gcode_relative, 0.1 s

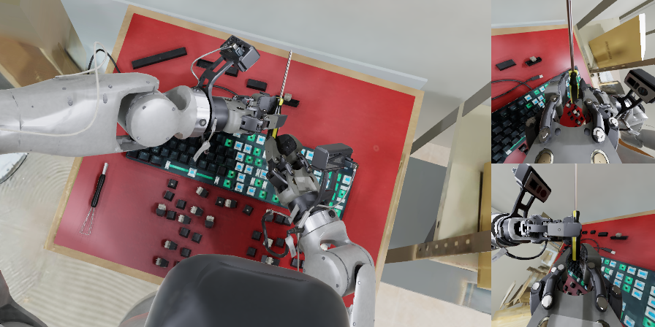R 411 19 153, 76 63 -16, 39 -64 -66, 16. L 449 27 170, 32 -77 -56, -38 -64 66, 17. Camera 182 7 1218, 17 5 -99, 26 -96 0

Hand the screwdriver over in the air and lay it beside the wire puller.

T1 G91 G1 X0.0 Y0.0 Z0.0 A0.0 B0.0 C0.0 S45.2
T2 G91 G1 X0.0 Y0.0 Z0.0 A0.0 B0.0 C0.0 S0.0
